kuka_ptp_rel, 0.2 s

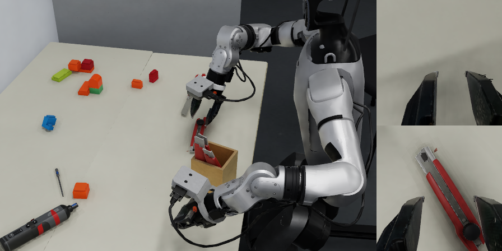R joints -65 -40 44 -12 76 84 -12, 286 -39 72, 28 33 -90, 88 -47 10, 42. L joints 14 66 23 -9 -51 42 -27, 259 322 75, 71 -18 -69, -24 -97 1, 24. Camera 87 1010 819, 17 -79 -59, -98 -21 0

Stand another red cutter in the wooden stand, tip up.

R: PTP_REL {A1 -10.36, A2 0.04, A3 13.10, A4 4.38, A5 -4.91, A6 -5.32, A7 13.34}
L: GRIP(24.1)
